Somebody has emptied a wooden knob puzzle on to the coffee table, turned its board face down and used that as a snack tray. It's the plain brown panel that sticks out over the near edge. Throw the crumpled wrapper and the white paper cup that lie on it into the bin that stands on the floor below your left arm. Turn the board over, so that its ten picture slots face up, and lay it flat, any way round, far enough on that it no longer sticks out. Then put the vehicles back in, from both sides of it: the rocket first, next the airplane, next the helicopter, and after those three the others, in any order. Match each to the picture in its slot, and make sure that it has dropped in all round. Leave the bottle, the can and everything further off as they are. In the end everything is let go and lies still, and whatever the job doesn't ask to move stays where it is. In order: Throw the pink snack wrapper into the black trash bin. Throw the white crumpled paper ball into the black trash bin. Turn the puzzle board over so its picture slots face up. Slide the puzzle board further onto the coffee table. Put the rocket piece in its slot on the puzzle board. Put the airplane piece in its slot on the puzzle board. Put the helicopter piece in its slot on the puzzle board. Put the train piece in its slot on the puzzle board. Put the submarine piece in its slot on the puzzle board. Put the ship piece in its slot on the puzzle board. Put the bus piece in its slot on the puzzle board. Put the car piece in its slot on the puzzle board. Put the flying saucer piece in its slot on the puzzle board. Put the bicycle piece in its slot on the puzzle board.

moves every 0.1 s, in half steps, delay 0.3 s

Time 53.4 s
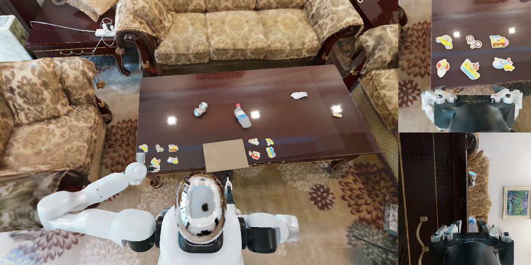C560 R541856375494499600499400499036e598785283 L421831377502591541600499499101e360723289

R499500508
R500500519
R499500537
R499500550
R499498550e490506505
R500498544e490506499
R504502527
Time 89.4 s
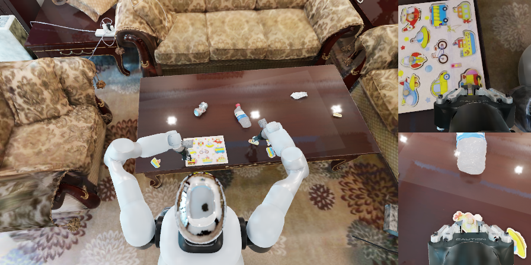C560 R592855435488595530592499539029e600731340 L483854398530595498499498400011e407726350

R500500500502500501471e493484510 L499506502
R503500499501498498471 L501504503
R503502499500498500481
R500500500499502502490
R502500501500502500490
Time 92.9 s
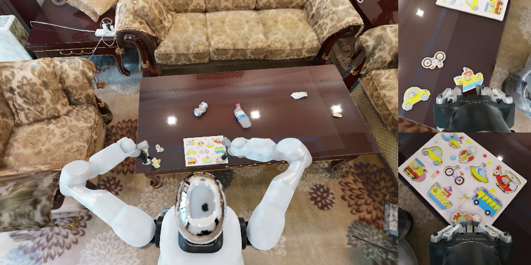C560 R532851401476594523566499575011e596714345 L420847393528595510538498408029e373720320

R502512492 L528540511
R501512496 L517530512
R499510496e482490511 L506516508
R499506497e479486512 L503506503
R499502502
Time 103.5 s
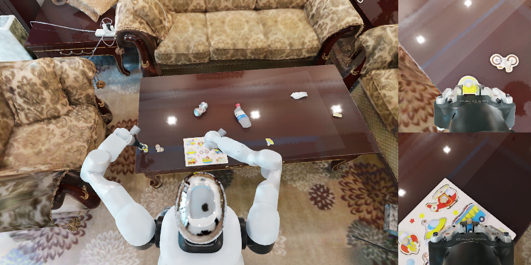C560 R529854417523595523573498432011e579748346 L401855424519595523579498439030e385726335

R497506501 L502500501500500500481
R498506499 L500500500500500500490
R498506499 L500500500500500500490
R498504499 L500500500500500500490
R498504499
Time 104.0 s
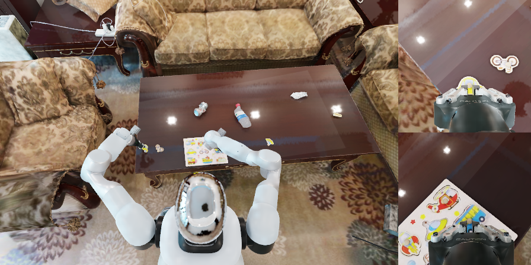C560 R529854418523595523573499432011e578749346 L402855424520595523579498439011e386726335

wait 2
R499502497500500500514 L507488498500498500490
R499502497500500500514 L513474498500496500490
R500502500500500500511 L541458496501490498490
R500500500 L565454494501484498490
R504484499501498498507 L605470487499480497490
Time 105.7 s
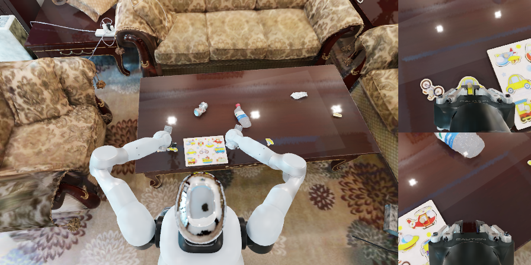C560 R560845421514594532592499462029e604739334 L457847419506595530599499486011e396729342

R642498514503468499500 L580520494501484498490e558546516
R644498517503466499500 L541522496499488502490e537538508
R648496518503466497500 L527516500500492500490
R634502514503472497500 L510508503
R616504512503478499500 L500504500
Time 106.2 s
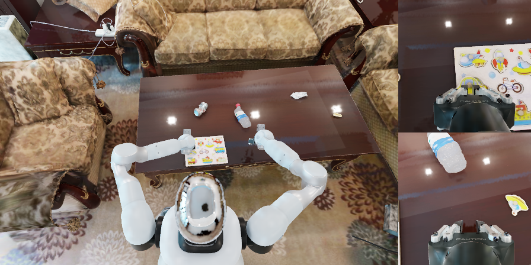C560 R592845426501592539600500498029e617733323 L481851415500595530600498504011e410737349

R584504512503484499500
R561504511503490497500
R526500510e491490516
R511498504e494490511
R503496505
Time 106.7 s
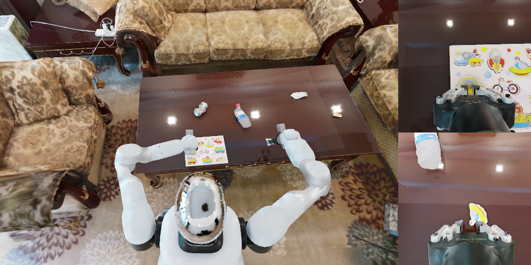C560 R616847428493591540598499518029e618730323 L482851416500595530600498506011e413739350

R501496504
R499496504
R499496504
R501498503
hold
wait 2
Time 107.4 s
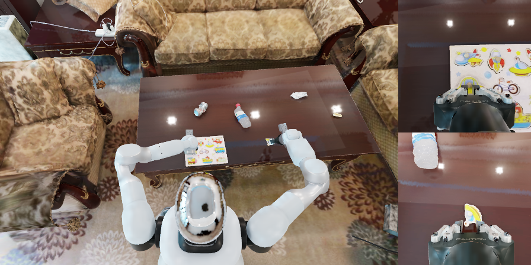C560 R617847428494591540598499519029e615730326 L482851416500595530600498506011e413740350

R500520515 L497508497
R498538531 L496514492498500499490
R498542527 L496516492
R503534518 L497512497
R506520506 L498508499
R504510499 L500506500
R503504499 L502506501
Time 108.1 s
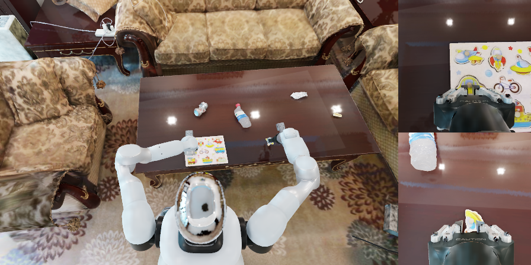C560 R616853434493591541598499519029e611734330 L481853415500596529600498506011e413740350

L502506501
R499502497500500500471e495490509 L502508501
R499502497500500500471e494488511 L502506501
R503500499499500497481
R497500501500502500490
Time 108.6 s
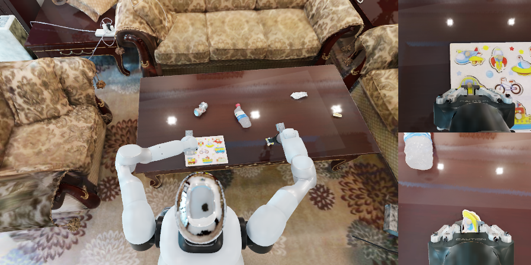C560 R617855434493591541598499518019e609736331 L481854416500596529600498506011e413741350

R497500501499502502490
R498502499499500502490
hold
hold
hold
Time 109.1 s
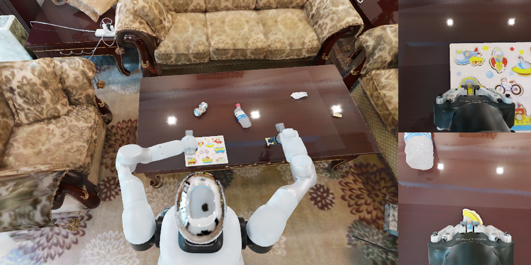C560 R616855434493591540598499518011e609734332 L481854416500596529600498506011e414741350

R494484498 L501502498500500500514
R489470494500504500490 L501502498502500501514
R461456483499510502490 L501500498502500501511
R433452474499514502490 L501496503
R393468461501518504490 L497484503500500500507
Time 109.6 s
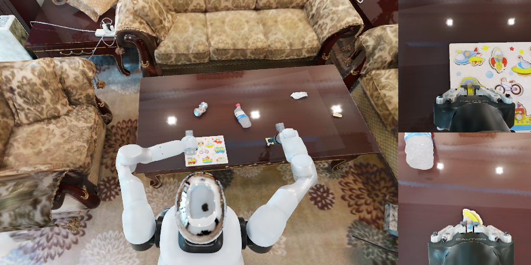C560 R616852433495591540599498517011e611732330 L482855415500595530600498506021e414741350

R370486452501522504490 L495470503500498500507
R358500444501522504490 L473454504502488501505
R360502445501522504490 L455446504502482501500
R365504442499524504490e491514508 L423460505503470499500
R367504445499524504490 L400480504503458499500
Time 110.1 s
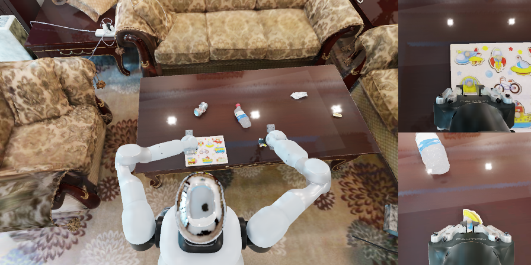C560 R595846424505591541600497495011e617728324 L480850415499596529600499509029e411739349

R365506448499520502490 L385496499500454500500e445520461
R373510451499520502490 L388498502500456500500e450526459
R403526463499516504490e467550519 L390498503500454500500
R431538474501510504490e471552512 L387498506500452500500
R469534484499506502490 L400502504500460500500
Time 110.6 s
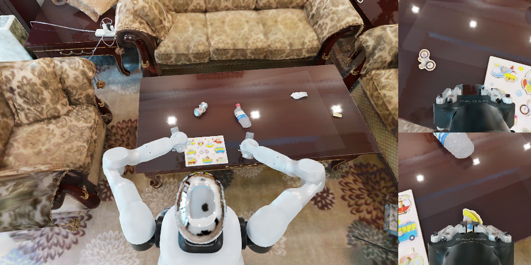C560 R565847411514591539596497471011e614733327 L455845415489595528591499542030e399738343

R483522493 L409506502502466501500e473516472
R497512503 L438508503502476501500e484520478
R497512501 L455510502500482500500
R499506502 L480502504500490500500
L489500501
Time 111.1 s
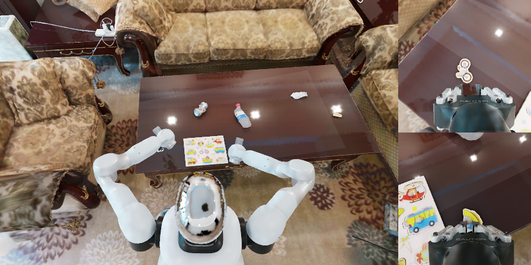C560 R555854407514591538595498467011e609740330 L431847416480596522571498570030e392741336

hold
hold
R499502502502502501514
R500502500502502501514
R499502497500500500511
hold
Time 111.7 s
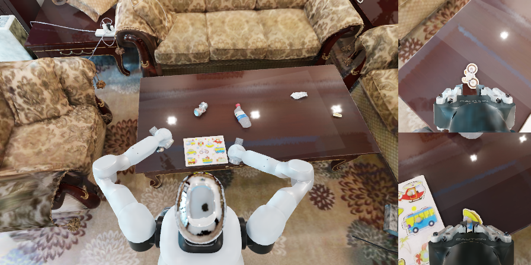C560 R556854408515591538594499467012e608740330 L429847416480596521569499572030e391742335

R500484500500498500507
R500468500500494500507
R503452503500480500505
R506444502500466500500
R510464501498450499500
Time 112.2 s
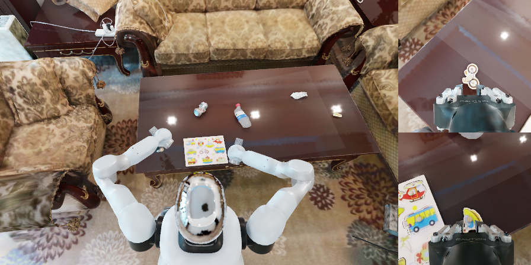C560 R555852407514591538595499469028e610739329 L429847416479595521569499572030e391742335

R511486499498438499500
R518500497496438499500e526474477
R523502499496440499500e517472487
R520502502497440497500
R522504503497438495500
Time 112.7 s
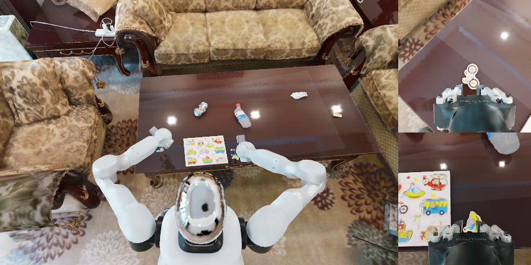C560 R555845407494592539598499518029e616730325 L429847416479595521569499572030e391742335

R520502504499438497500
R520502504497438497500
R519502506499438496500e471460539
R516500509501438496500e465466543
R519502506500438494500
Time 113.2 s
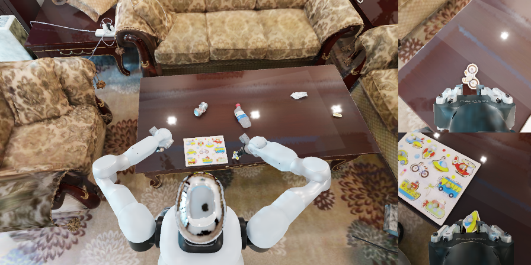C560 R557846406474593526570500571029e615723327 L429847416479595521569499572030e391742335

R518502508500438494500
R512502508499444496500
R512502508501454496500
R510502507501468498500e481510515
R507500504501478498500
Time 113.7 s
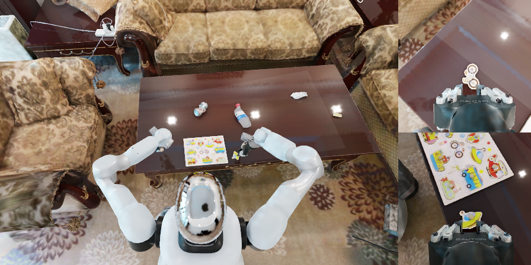C560 R560846406467594506516499599029e607718337 L429847416479595521569499572030e391742335

R501500504500490500500
hold
hold
hold
hold
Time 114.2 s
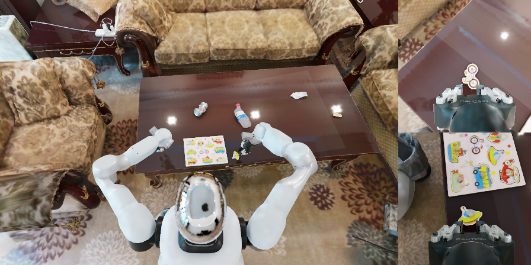C560 R561846407468595502503499600029e603719340 L429847416479595521569499572030e391742335

R485522501
R473542504
R472544502
R482532503
R494516504
R497506503
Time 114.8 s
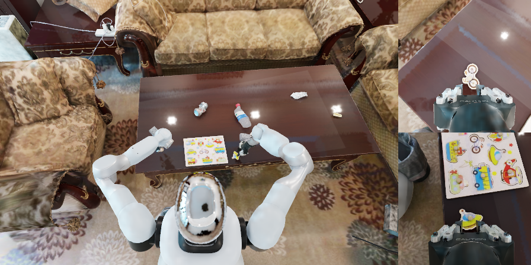C560 R557853407467594501502499600029e600722341 L429847416479595521569499572030e391742335

hold
hold
R499500502502500501471
R499500502502500501471
R499500497500500500481
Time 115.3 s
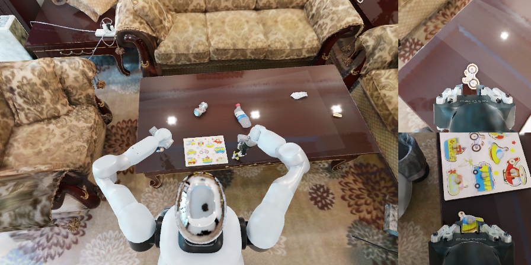C560 R557855408467595502503499600029e599725343 L429847416479595521569499572030e391742335

R501500498500500500490
R502500501500500500490
R502500501500500500490
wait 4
R497486503500506500490 L491520510
R492470504500510500490 L483540520
R477456512500526500490 L482542517
R465450518502540501490 L487532513
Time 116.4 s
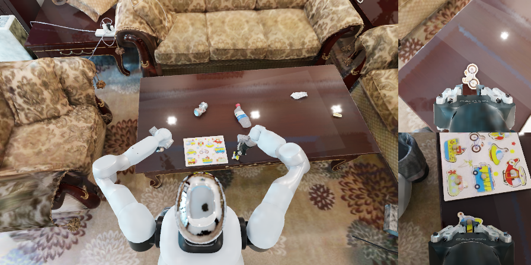C560 R557854408467595502504499600011e599724342 L428848417480595522569498572030e392743335

R450466520501550503490 L493518508
R443484522499558502490 L499508502e502514494
R438498516497560501490 Le500514494
R438502516499560502490 L506502500
R436502515499560502490 L504500501503500499470
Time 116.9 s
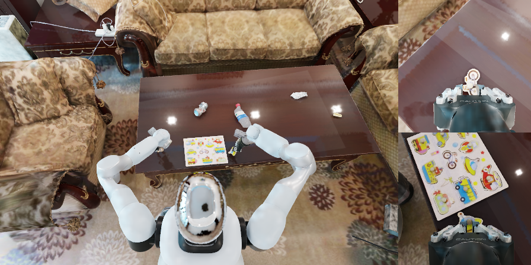C560 R548846414471594516543498590011e603722340 L425855420479595522569499572030e394746336

R434502515497562501490 L504500501502500501470
R430502515497560503490 L502500501500500500481
R436500517499558502490 L500502500500500500490
R438502518499560502490 L500500500500500500490
R434504517499560502490e433524533 L500500500500500500490
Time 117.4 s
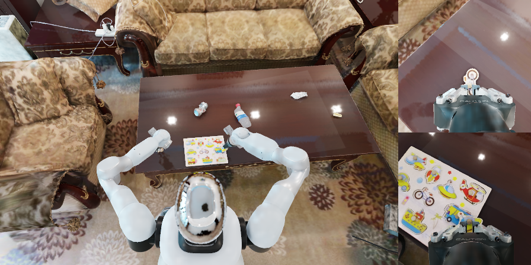C560 R535846420485594529587498550011e598731341 L426855420479595522569498572011e394747335

R433502520499560502490e421520538
R443500526501560498490
R449510521500552500490
R453522514499540502490
R474524509500526500490
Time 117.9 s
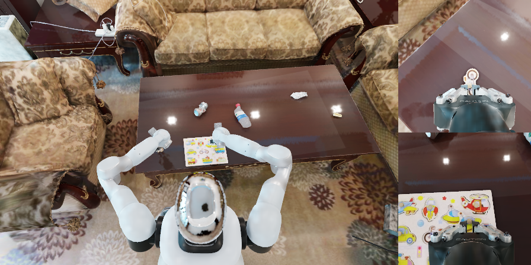C560 R521846426504594533600498493011e584739347 L426855420479595522569498572011e394747335

R484520505498516499490
R491512501498508499490
R493504502
hold
hold
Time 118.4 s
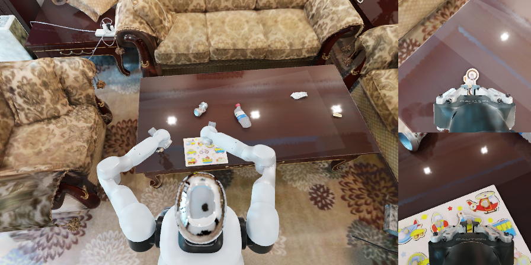C560 R514851428511594531596498471011e572744350 L426855420479595522569498572011e394747335

R496500499
R496500499
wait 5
R500510494
R500520487498500499490
R499520489
R499514496
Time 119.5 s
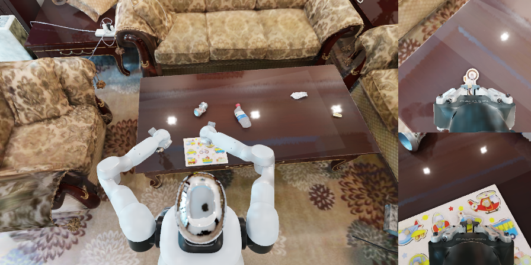C560 R514852428511595531596498471011e570745350 L426855420479595522569498572011e394747335

R502506501
R504504501
R503504503
R503506503
R501506503
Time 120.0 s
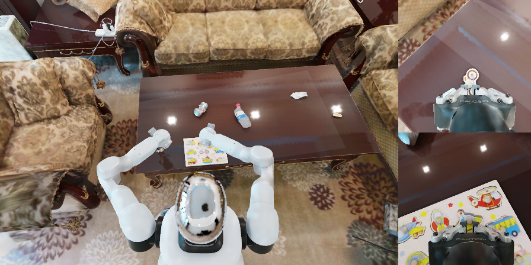C560 R514854427511595530596498471011e570746350 L426855420479595522569498572011e394747335

R501506503
R502506501
R503506499e502510494
R501506496e504510495
R502506494
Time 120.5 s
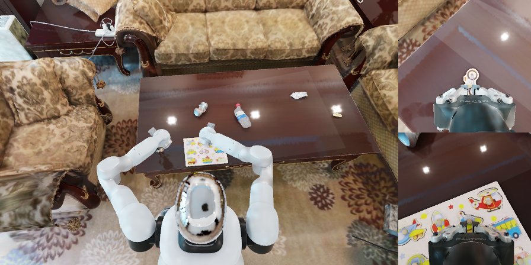C560 R513854428511595531596498471011e569747350 L426855420479595522569498572011e394747335

hold
R503502499500500500514 L508486501500506500490
R503502499502500501513 L515474499500514500490
R502500501502500501511 L533458502502530501490
L544452500500542500490
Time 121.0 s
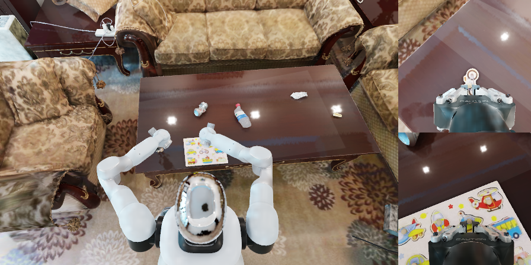C560 R513855428511595531596498471016e569747349 L427854419480595522571499570011e393746335

R504484499502500501507 L565468500501554498490
R507470498502498501507 L573484500503562499490
R525446495502494501505 L576498493500564500490
R540430488504492501500 L575498497500564500490e503500503
R574438473506488500500e608476465 L575498497500564500490e508498507
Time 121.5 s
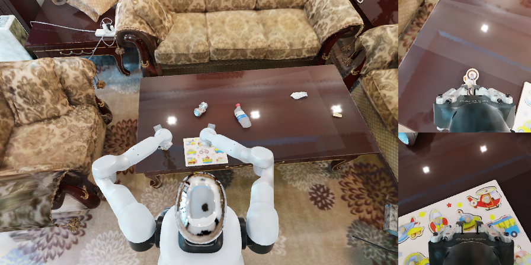C560 R515853427511594531596498472028e574746348 L440847420491595529593498537011e391742335

R593452460506482500500e623480445 L579500496500562500490
R604464449506482500540 L577498497500564500490
R604464451506482500540 L577500497500564500490
R603464449506480500540 L570500499500562500490e532456538
R606464452508480501540 L572500498500562500490e545434550
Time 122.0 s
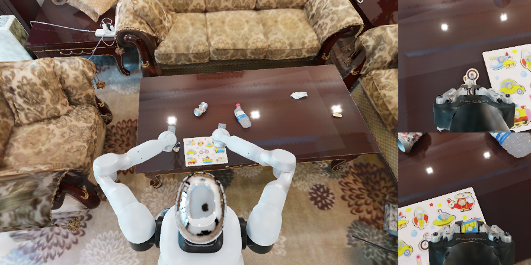C560 R535840419508593536598498483040e597740339 L460846418509595529597498477011e394738339

R609468449506482500531 L565500500501564503490
R609468449506482500518 L566504498501564503490
R594476457506484500506 L566502498499562502490
R584486462504488501500 L568500503501562503490e584452546
R555498472502490501500 L568500505501564503490e593456543
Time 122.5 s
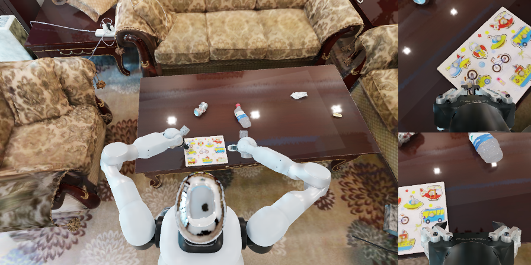C560 R562833407501591542600499501100e620730319 L480847417524595519567498426011e405728349

R542504482503494499500 L562504503501564503490
R514504490 L548514507501550503490
R504502495 L539520508501540503490
R496498501 L528520505502528501490
R496498501 L515516505502516501490
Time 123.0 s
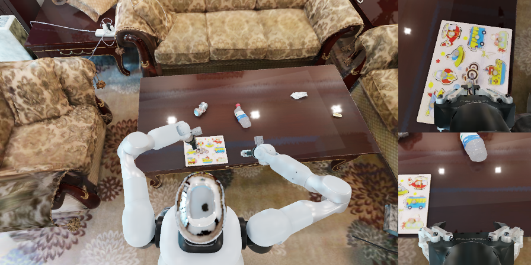C560 R577832401498590544600498508100e629725305 L499847415530595503517498402011e424723357

R496498501e500488506 L503508505500506500490
R496498501e500488506 Le498510499
R495496503
R495496503
L497498501
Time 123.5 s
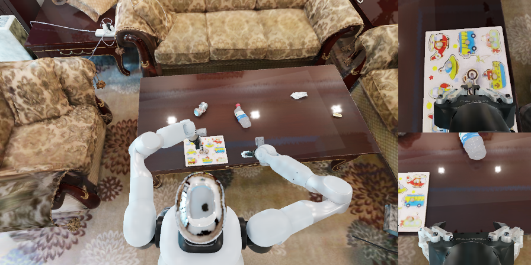C560 R577832400498590544600498508100e629724305 L503851416530595499503498400011e433726359

hold
hold
hold
hold
L496508499
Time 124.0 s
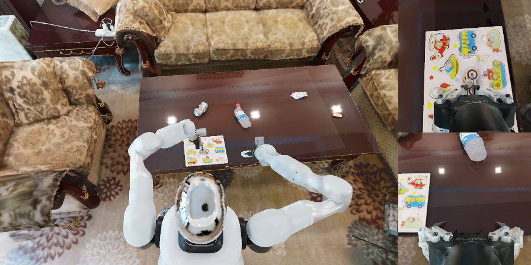C560 R577832401498590544600498508100e629723305 L503851416531595499503498400011e433726358

L493518496
L493518496
L496514499
L499506502
L500504500e493514496
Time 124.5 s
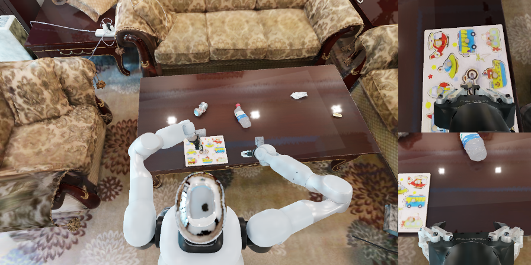C560 R576832401498590544600498508100e629723305 L502853415531595499503498400011e432727358

L503506499e495518496
L503508499
L502508501
L501508503
L502508501
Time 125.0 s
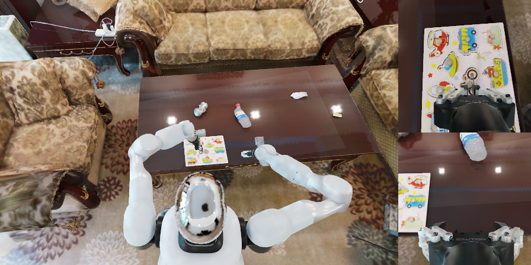C560 R576832401498590544600498508100e629723305 L502853416531595499503498400011e432730358

L501504498
hold
hold
hold
hold
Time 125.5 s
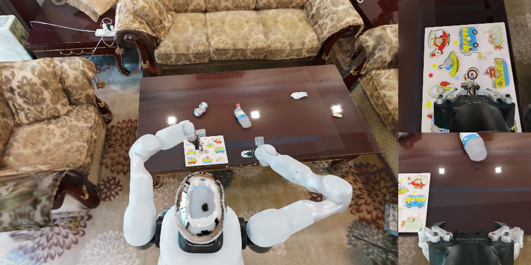C560 R576832401498590544600498508100e629723305 L502854416531595499503498400011e432730358

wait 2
L501502498499502502514
L501502498501502503514
L503502499500500500511
hold
L497482503500496500507
L494466500500496500506
L473446491501482498500
L454438481501468496500e397462480
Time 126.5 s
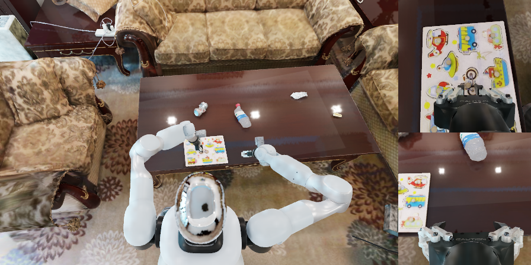C560 R576832401498590544600498508100e629723305 L502854415530595499503498400025e429729357

L427450464500454494500e366476459
L419462453500442494500
L410472446500438494500
L415472445502438492500
L412474447502438494540e399500421
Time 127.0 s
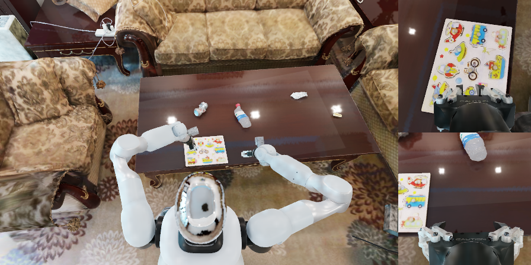C560 R576832401498590544600498508100e629723305 L483841412529595514544500410029e404723348

L413472449502440494540e417488425
L412472453504440495540
L406474451504438495540
L410474452503438497530
L409474456503436497517e454492433
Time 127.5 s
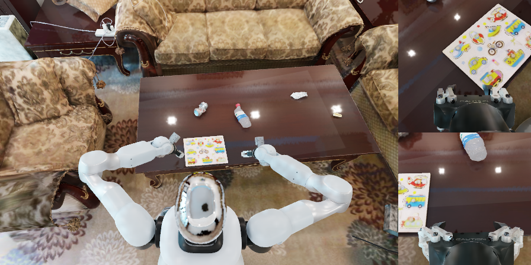C560 R576832401498590544600498508100e629723305 L460836402521593531584499446070e381724330

L422484460505446497505
L429496465504454499500
L452506472500468500500
L468506483500478500500
L487502496503488499500
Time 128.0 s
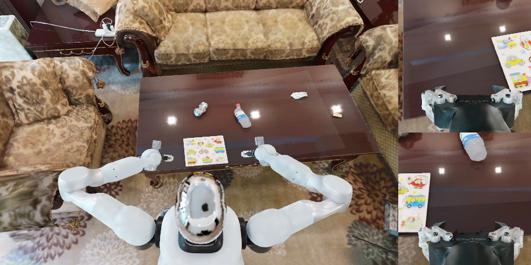C560 R576832401498590544600498508100e629723305 L436832392501591541600499500100e369723314

L497500497
hold
hold
hold
hold
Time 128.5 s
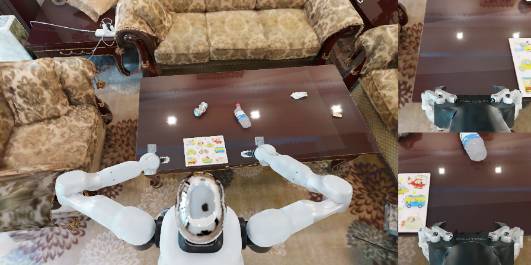C560 R576832401498590544600498508100e629723305 L433832390499591542600498507100e368724311

hold
hold
hold
hold
hold
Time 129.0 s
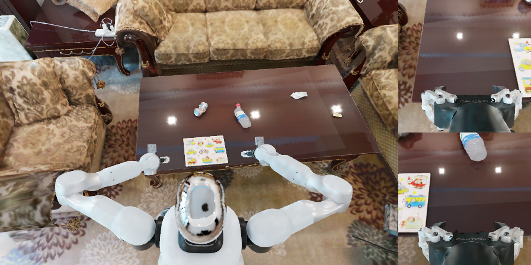C560 R576832401498590544600498508100e629723305 L433832390499591542600498507100e368724311

hold
hold
hold
hold
hold
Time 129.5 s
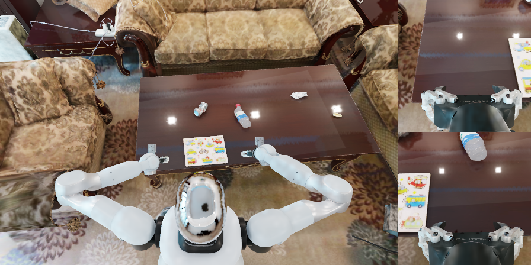C560 R576832401498590544600498508100e629723305 L433832390499591542600498507100e368724311

done
